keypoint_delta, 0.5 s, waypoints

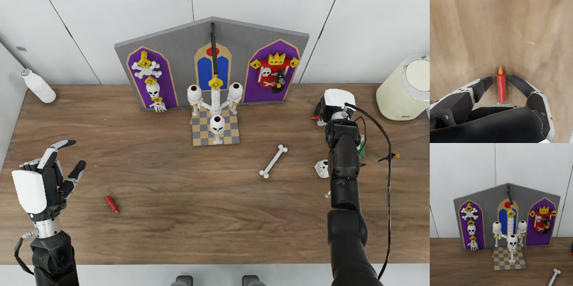R 340 838 468, 0 100 1, 5 -1 100, 24, tips -8 133 178, -5 177 172, -12 129 110, -34 125 105, -51 127 109. L -319 616 248, 58 32 75, -9 -89 45, 50, tips 56 120 171, 51 191 164, 41 131 105, 62 128 97, 78 128 96. Camera 849, 0 91 41, 100 0 0

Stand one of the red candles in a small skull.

R499504499503500522500500475t502508497i501493498m500500500 L500500500500495503501505497t500500500i500499500
